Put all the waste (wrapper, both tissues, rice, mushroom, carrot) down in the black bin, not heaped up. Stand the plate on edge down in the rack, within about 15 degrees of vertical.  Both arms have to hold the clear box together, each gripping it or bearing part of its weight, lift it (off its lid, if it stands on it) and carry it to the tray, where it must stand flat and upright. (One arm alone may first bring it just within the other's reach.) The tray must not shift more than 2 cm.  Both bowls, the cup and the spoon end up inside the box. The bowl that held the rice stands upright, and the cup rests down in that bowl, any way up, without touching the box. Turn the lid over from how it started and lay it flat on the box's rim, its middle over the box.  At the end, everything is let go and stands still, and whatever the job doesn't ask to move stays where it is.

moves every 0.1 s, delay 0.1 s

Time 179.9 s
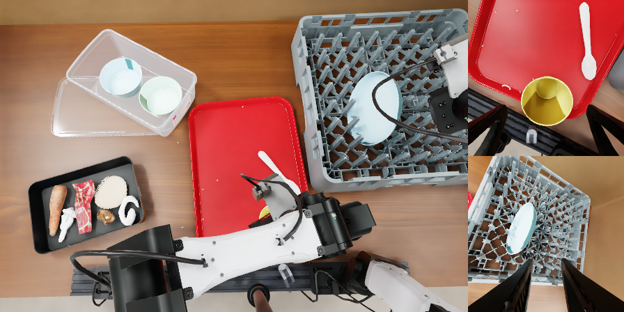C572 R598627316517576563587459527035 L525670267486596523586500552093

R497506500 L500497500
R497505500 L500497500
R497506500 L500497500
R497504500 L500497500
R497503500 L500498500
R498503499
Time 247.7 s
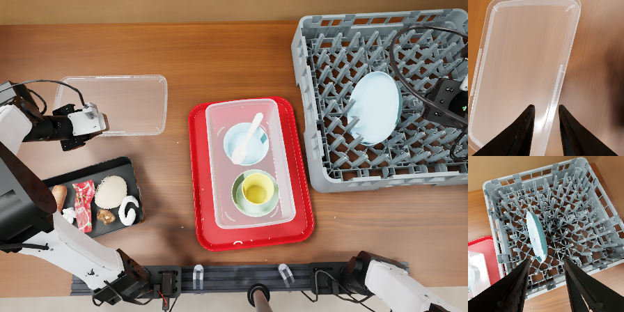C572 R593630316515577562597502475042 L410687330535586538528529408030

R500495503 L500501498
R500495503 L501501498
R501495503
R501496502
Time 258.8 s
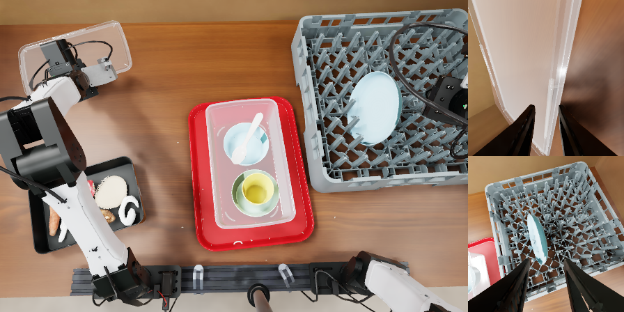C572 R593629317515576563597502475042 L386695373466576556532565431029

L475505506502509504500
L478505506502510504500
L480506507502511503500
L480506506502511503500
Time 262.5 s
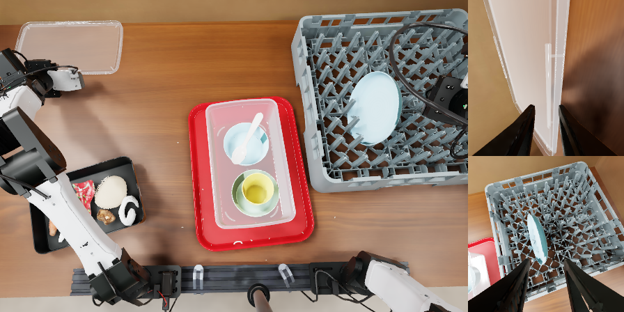C572 R593629317515576563597502475042 L369694379488562578500578438030

L524478517516506499500
L523479517515506499500
L523467520514506500500
L522455523513506501500
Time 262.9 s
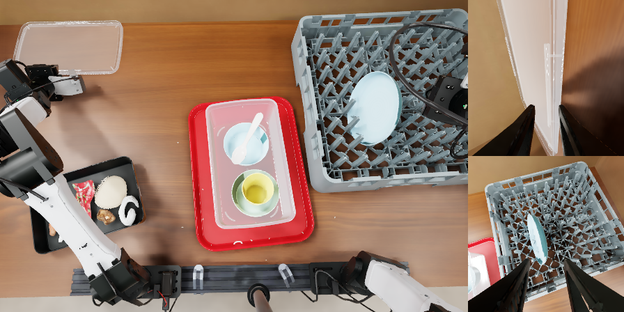C572 R593629317515576563597502475042 L369694379489552584499585447030

L522455522511506501500
L522453522510506501500
L522452521510506501500
L522451521511506500500
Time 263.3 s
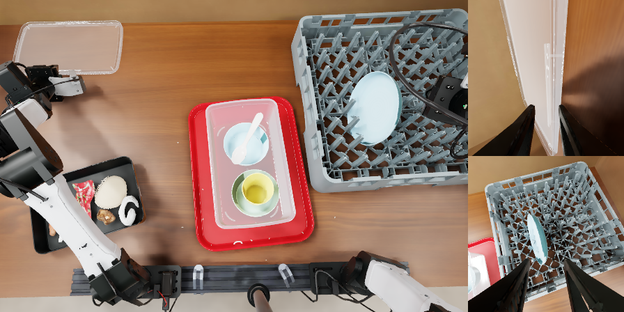C572 R593629317515576563597502475042 L369694379488552585500585448030

L523449520511505500500
L523448520511506500500
L523447519512506500500
L522445519512506500500
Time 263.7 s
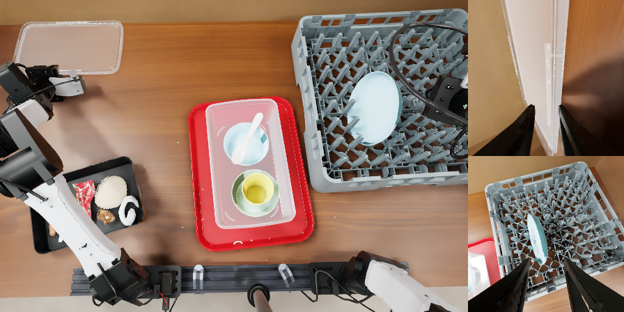C572 R593629317515576563597502475042 L369694378488550586500586449030

L521444519512505500500
L520442519513505500500
L518441519513505501500
L517440519514505501500
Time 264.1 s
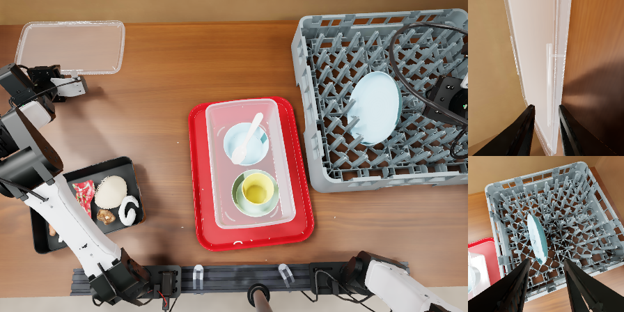C572 R593629317515576563597502475042 L371693378489549587502587451030

L517439519514505501500
L517438519515505501500
L516437519515505501500
L516436520516505500500
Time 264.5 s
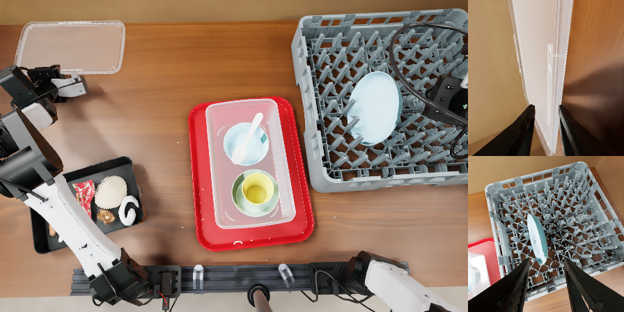C572 R593629317515576563597502475042 L371693378488546588503589454030

L516436520516505500500
L517435521517505500500
L517438522517506500500
L518442523517506500500
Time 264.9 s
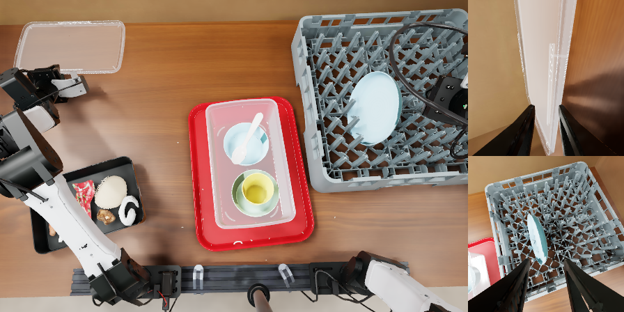C572 R593629317515576563597502475042 L371692378487542590505591458030

L519443525517506500500
L520445527517506500500
L521443530519507501500
L522440534520507502500
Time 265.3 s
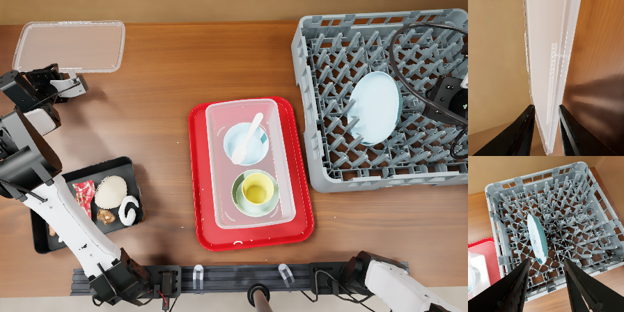C572 R593629317515576563597502475042 L370691378488537592507593463030

L523442536521506502500
L523442536519505503500
L523439536517505504500
L523434536516505505500
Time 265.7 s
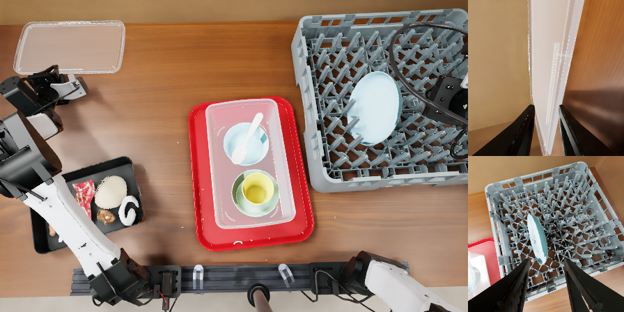C572 R593629317515576563597502475042 L370693377490534594510594467030

L523434536516505506500
L523434536516505506500
L523434536516505506500
L523434536516505506500
L523434536516505506500
L523434536516505506500
L523434536516505506500
L523435536516505506500
L523434536516505506500
L524434536516505506500
L500500500500500500500
hold
L502497501
L502496501
L502497501
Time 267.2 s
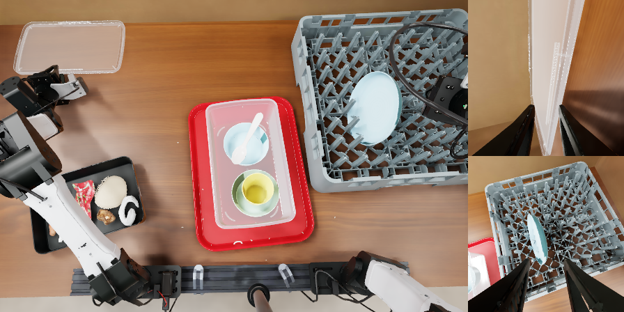C572 R593629317515576563597502475042 L370692377490533594510594468030

L510483508502502507500
L519470516503505513500
L521465520504505513500
L522458523506505510500
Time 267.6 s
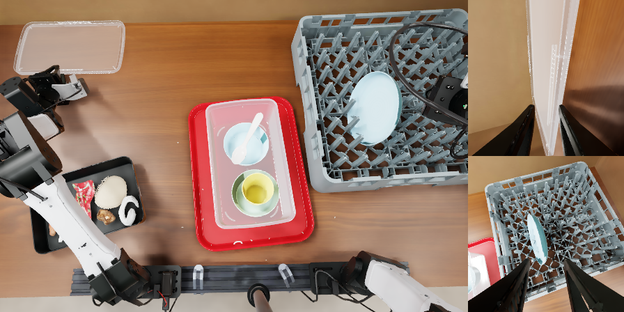C572 R593629317515576563597502475042 L371693377490533594503594467030

L523451525508506508500
L525445526510506507500
L525441525510506507500
L524437524511506507500
L524437524511506507500
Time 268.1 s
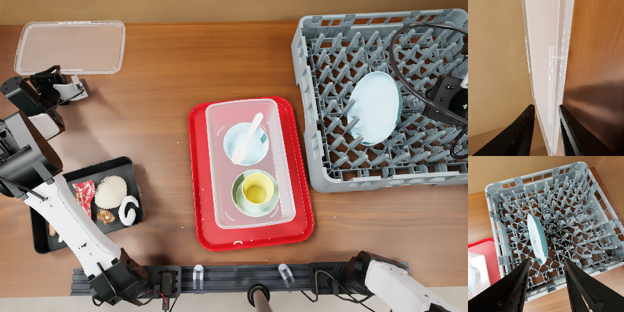C572 R593629317515576563597502475042 L371693378489534593501594466030

L524433524512507507500
L524434524512507507500
L524435524512507506500
L524436524511507506500
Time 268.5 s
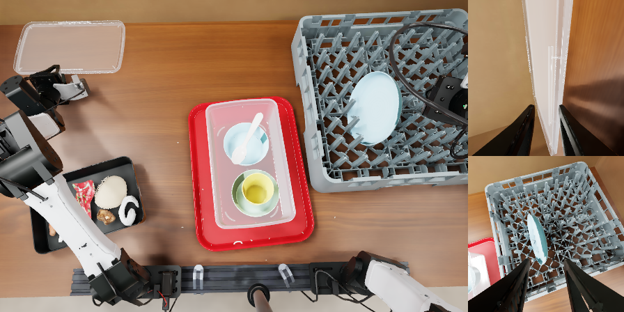C572 R593629317515576563597502475042 L371692378488534593501594466030

L524437524511507506500
L524436523511507506500
L524437523511507506500
L523433523512507506500
L523435523512507506500
L523436523512507506500
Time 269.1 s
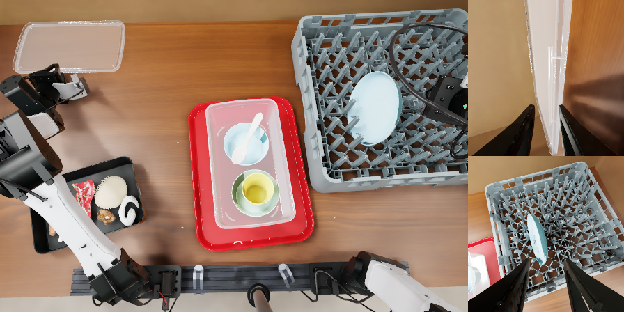C572 R593629317515576563597502475042 L371691378488533594500594467030

L523436523511507506500
L523436522511507506500
L523436522512507506500
L522436521511507506500
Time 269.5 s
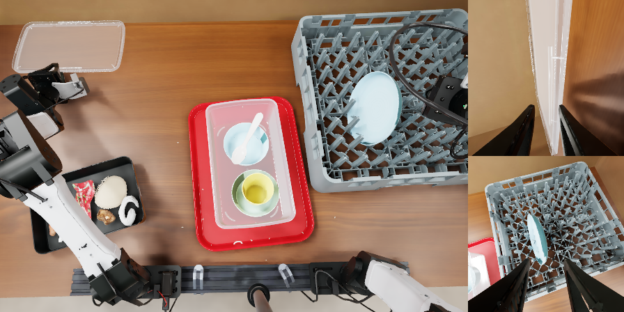C572 R593629317515576563597502475042 L371690378488533594500594467030

L522438521511507505500
L521437520511506505500
L521436521511506505500
L520434521511506506500
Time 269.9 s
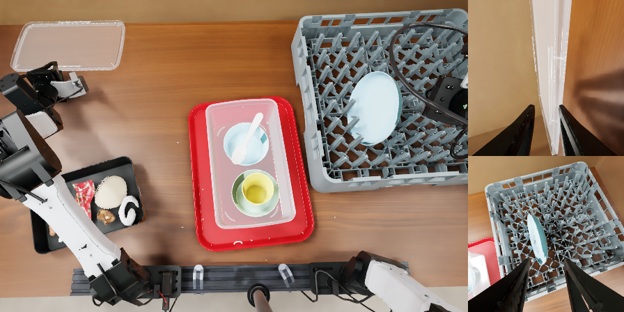C572 R593629317515576563597502475042 L371687378488532594499595468030

L520433522510506506500
L520433522509506506500
L520434522508506506500
L519438522508506505500
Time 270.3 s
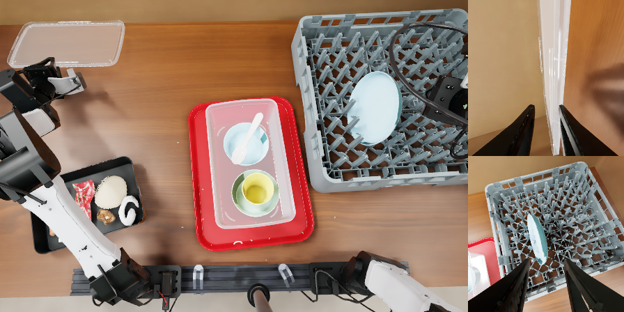C572 R593629317515576563597502475042 L374682379491531595498595469030

L513443519507504505500
L494448511506499505500
L482450507505495505500
L480449507505494506500
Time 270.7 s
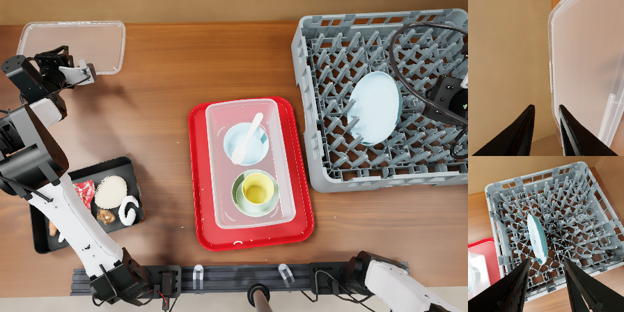C572 R593629317515576563597502475042 L383679385499531595496595469030

L481449508505494506500
L481449508505494506500
L480449508505494506500
L482451509505494506500
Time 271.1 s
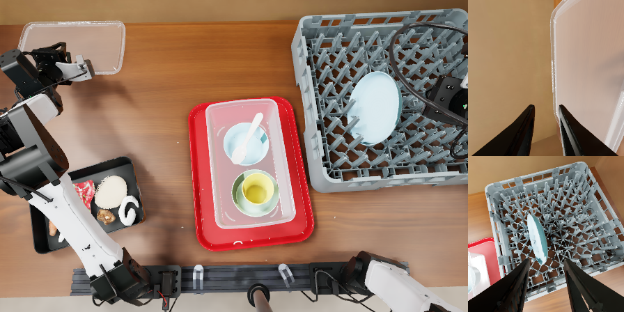C572 R593629317515576563597502475042 L382677386500533594496594467030

L483456508505494505500
L484462507505493505500
L485468506504493504500
L485473506504493503500
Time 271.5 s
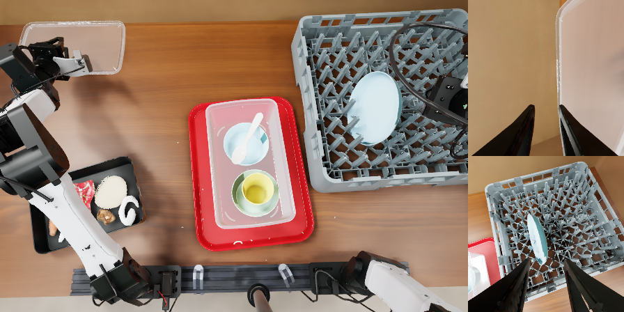C572 R593629317515576563597502475042 L382675388500532595495595468030

L484475506503493503500
L484479506503493502500
L484483506502493501500
L485487506502493500500
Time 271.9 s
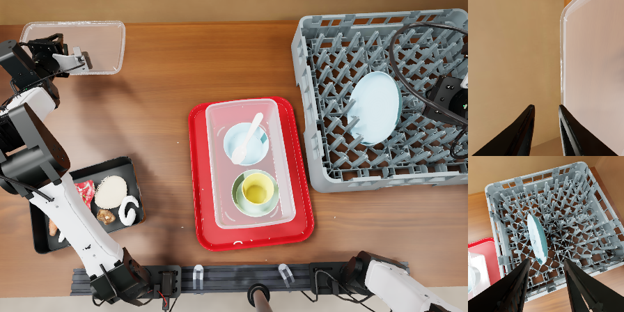C572 R593629317515576563597502475042 L382672390499531595494595469030

L485492506501493500500
L485496506501492499500
L485499506501492499500
L485499506501492499500
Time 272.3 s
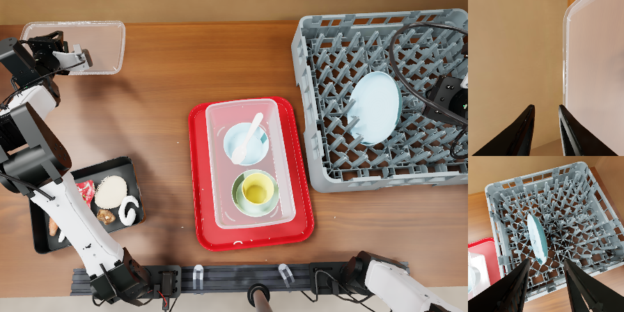C572 R593629317515576563597502475042 L382673391500531595495595469030

L485502506503493498500
L485505507505493498500
L486503507506493497500
L488501508506493497500
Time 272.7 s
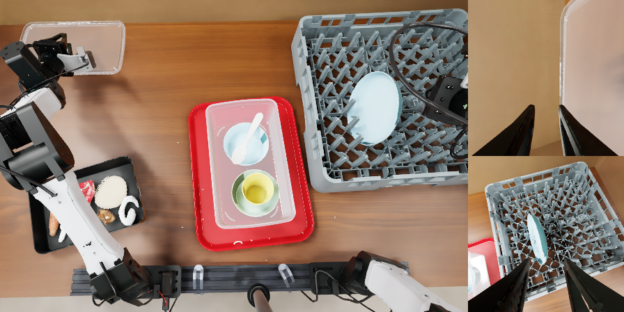C572 R593629317515576563597502475042 L382678392499528596497596472030

L490495509507494497500
L491491510508494497500
L490490512509495497500
L490490513509495497500
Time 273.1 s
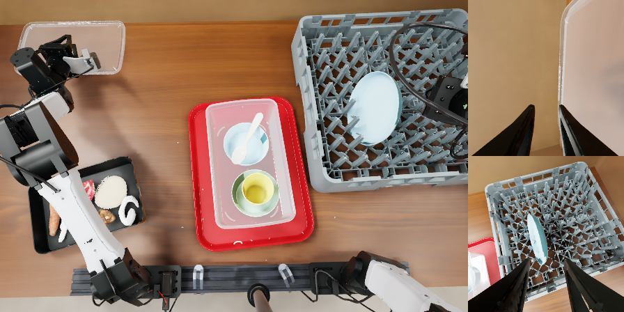C572 R593629317515576563597502475042 L384680395500521598499598479030

L487485512508495498500
L485480512508494498500
L483474512509494499500
L482473512509494499500
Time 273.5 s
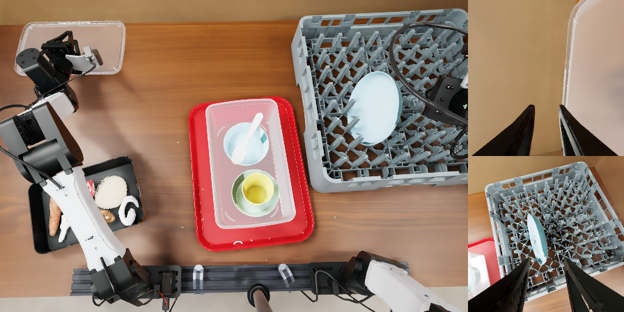C572 R593629317515576563597502475042 L383678398500514599500599486030

L483476511508494499500
L483477511508494499500
L483476511508493499500
L483475511509493499500
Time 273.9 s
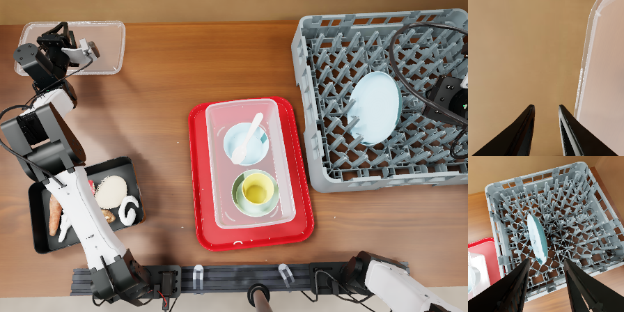C572 R593629317515576563597502475042 L382674402500507600500600493030

L483479508507493499500
L484484506504493498500
L484487505503493498500
L484488505502493499500
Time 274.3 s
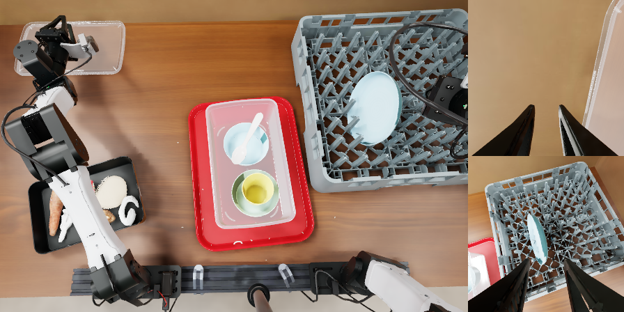C572 R593629317515576563597502475042 L382671404500502600500600498030

L500500500500500500500
L500500500
L498500500
L493498500
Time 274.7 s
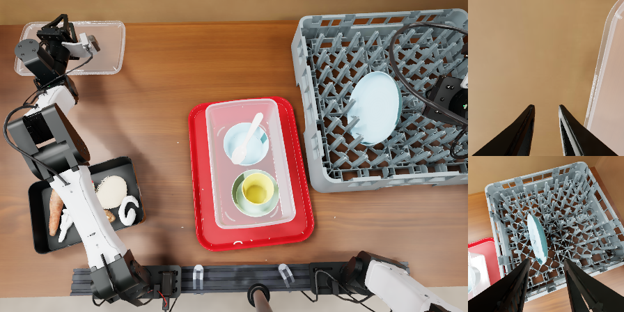C572 R593629317515576563597502475042 L384671405503502600500600498030

L490498499500496500500
L488498499500495500500
L488498499500495500500
L488498499500495500500
L488498499500495500500
L488498499500495500500
L488498499500495500500
L488498499500495500500
L489498499500496500500
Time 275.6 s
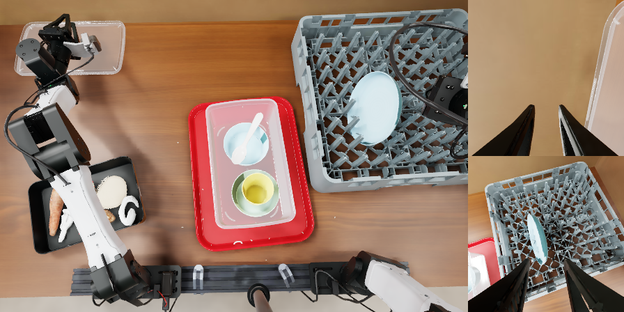C572 R593629317515576563597502475042 L385671405503502600500600498030

L492498499500497500500
L495497500
L495497500
L495497500
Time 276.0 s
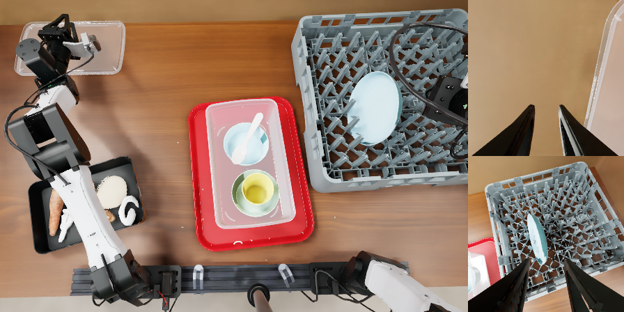C572 R593629317515576563597502475042 L384671405502503600500600497030

L496497500
L496497500
L496497500
L496497500
L496497500
L496497500
L497497500
L497497500
L497496500
L497496500
L497496500
L497496500
L498478488499499501500
L498460475496499502500
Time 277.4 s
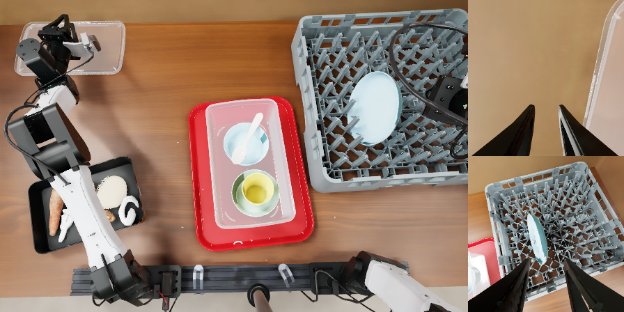C572 R593629317515576563597502475042 L384673404501505600501600495030

L499458469489498503500
L496445471489498505500
L497448473488498506500
L499465473486499505500
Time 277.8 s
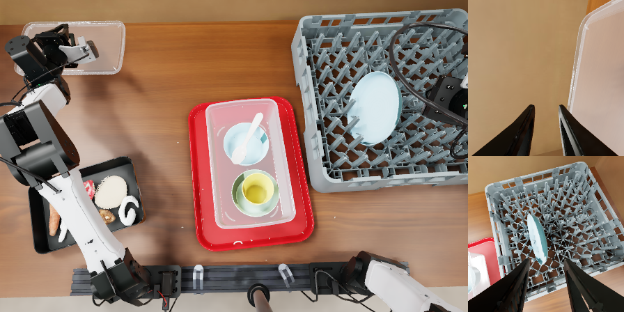C572 R593629317515576563597502475042 L385669395500526597504596474030

L500476477485499506500
L499476481486499506500
L503478484486500507500
L508474489487502507500
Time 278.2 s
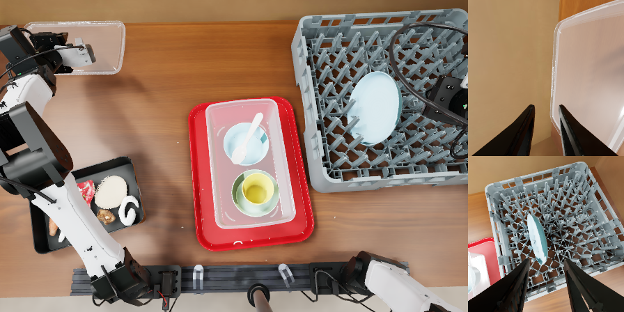C572 R593629317515576563597502475042 L386674387500552585505585448030

L510480495490503507500
L510488498492503506500
L512498500492503505500
L509506499487503503500
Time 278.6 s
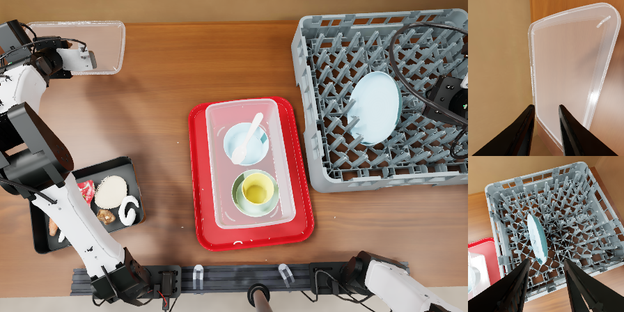C572 R593629317515576563597502475042 L388677383500567575503575433030

L504514499483502502500
L494519500487501503500
L489520501493500503500
L489518500497500502500
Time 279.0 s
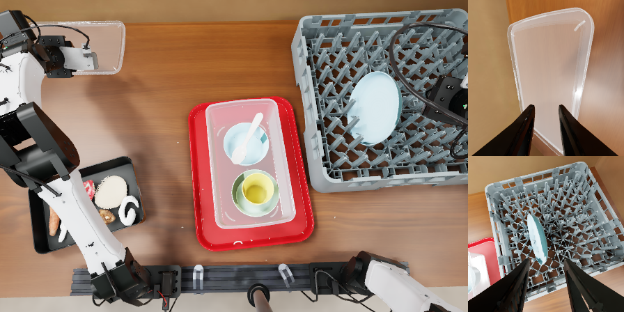C572 R593629317515576563597502475042 L388682383499578562502562422030

L491513500498500501500
L491508499
L491505497499500500500
L493505495499499499500
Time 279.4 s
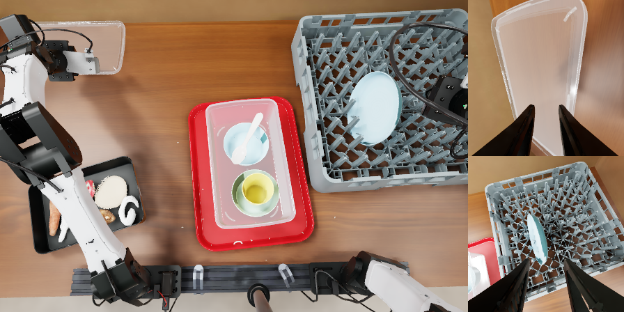C572 R593629317515576563597502475042 L386687382499580560501560420030

L494506495
L495508494499499498500
L497510493
L497510493498500498500
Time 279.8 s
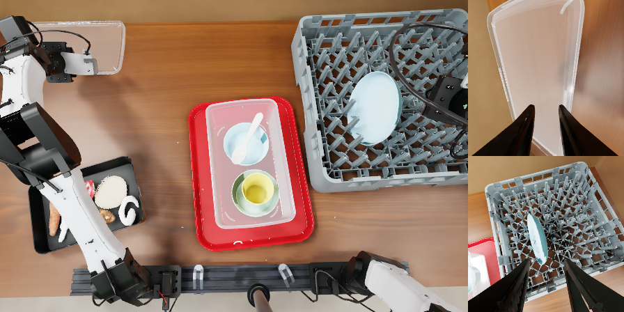C572 R593629317515576563597502475042 L385687382498580559502559420030

L499510494498500498500
L499507495
L499507496
L500507496
L500507496
L500507496
L500507496
L500507496
L499507496
L500507496
L500506496
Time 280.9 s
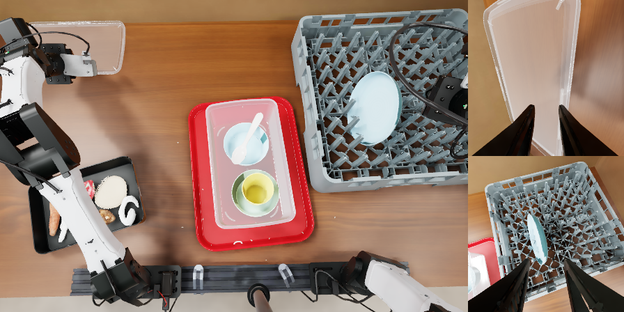C572 R593629317515576563597502475042 L384688381498581559502559419030

L501506497
L502506497
L502505497
L502505497
L502505497
L502505497
L502505497
L502504498
L502504498
L501503498
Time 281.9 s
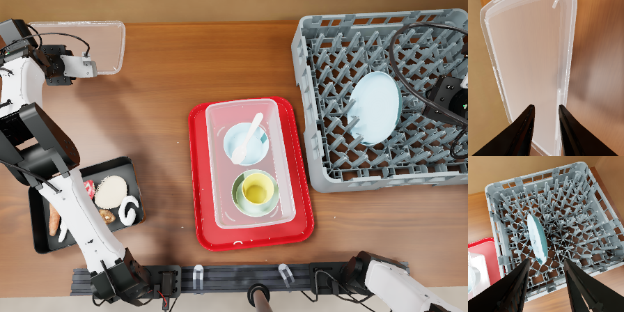C572 R593629317515576563597502475042 L384689380498581558503558419030

L501503498
L501503498
L501502499
L502502499
L502502499
L502502499
L502501500
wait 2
L500499502
L499498505502502499500
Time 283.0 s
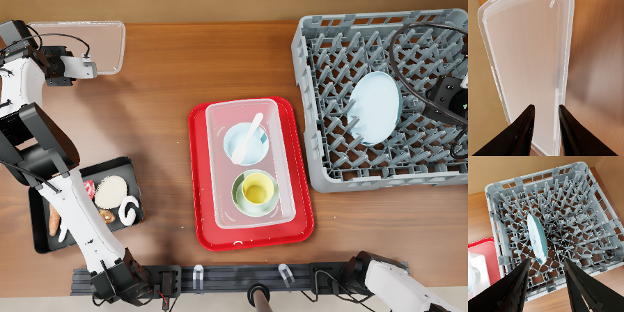C572 R593629317515576563597502475042 L384690380499582557503557418030

L500506502501502498500
L501512500500501498500
L501512500
L502513501
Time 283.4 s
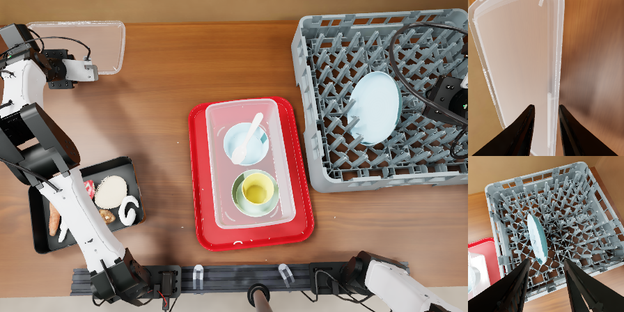C572 R593629317515576563597502475042 L384693379500583556503556418030

L503519497499501498500
L504524494496500498500
L508514503498501499500
L512508512500503499500
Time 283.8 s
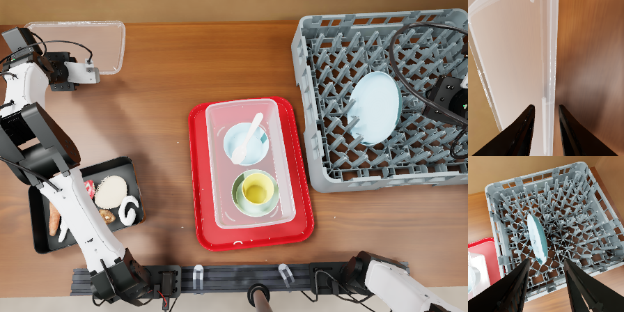C572 R593629317515576563597502475042 L384695379500582557503557418030

L516504517502504499500
L520501519502504499500
L532483528508508499500
L543465541515512499500
